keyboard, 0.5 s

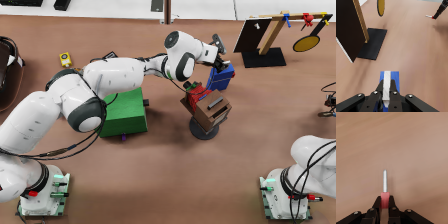R 821 1042 528, -6 94 33, 94 16 -30, 15. L 271 891 653, 72 67 19, 26 0 -97, 11. Camera 1105, 1 91 42, 100 -1 0

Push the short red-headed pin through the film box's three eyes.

R> a60 r6 w2 i1 q4 j3 x15 L> x11
